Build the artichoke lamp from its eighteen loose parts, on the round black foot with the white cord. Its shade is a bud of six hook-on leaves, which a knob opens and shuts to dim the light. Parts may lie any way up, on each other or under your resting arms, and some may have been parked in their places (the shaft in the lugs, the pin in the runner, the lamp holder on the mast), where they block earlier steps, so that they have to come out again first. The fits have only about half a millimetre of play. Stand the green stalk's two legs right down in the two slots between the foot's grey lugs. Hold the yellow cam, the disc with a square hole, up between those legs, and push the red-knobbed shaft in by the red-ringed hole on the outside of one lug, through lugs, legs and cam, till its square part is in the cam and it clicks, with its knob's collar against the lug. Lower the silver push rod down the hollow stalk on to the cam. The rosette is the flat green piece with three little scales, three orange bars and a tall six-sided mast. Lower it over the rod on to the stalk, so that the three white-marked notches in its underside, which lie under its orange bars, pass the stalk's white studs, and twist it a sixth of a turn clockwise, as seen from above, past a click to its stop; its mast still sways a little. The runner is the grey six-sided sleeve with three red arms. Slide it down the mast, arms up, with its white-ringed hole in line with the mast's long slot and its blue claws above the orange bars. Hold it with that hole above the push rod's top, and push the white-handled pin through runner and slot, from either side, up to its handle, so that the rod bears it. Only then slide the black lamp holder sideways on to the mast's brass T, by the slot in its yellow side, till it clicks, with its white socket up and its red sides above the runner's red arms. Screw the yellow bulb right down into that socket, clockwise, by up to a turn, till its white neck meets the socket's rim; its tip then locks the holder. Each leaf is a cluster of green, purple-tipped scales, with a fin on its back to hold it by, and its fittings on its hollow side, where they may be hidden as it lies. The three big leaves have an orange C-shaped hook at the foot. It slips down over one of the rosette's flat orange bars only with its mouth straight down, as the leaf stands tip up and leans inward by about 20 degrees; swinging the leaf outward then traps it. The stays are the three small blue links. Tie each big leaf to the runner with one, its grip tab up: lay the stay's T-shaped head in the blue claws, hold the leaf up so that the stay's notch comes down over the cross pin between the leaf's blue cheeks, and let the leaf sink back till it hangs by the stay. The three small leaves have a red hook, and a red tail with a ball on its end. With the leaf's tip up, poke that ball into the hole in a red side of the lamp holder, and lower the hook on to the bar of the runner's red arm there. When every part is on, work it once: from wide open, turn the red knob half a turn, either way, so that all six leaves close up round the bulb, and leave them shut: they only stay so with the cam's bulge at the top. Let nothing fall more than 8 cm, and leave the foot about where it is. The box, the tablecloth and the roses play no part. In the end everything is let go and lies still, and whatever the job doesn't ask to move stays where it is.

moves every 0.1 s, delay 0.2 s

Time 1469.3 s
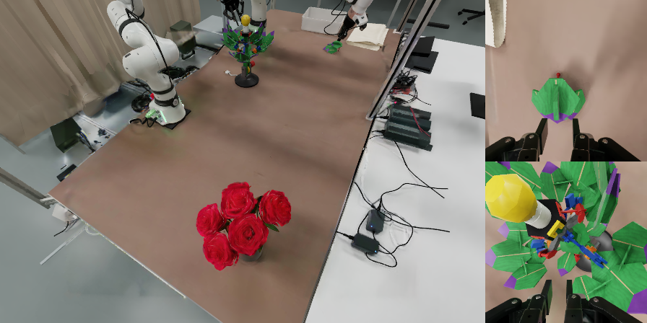C553 R498641602539586468408539494021e370591560 L671691659489592538473534410031e589577695

L498496503
L497495501
L497495501
L497495501
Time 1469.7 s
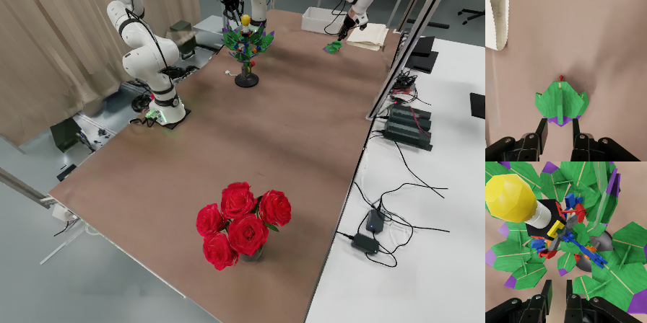C553 R498641602539586468408539494021e370591560 L672691660489592538473534410031e589577696

L498497501
L498498501
hold
hold
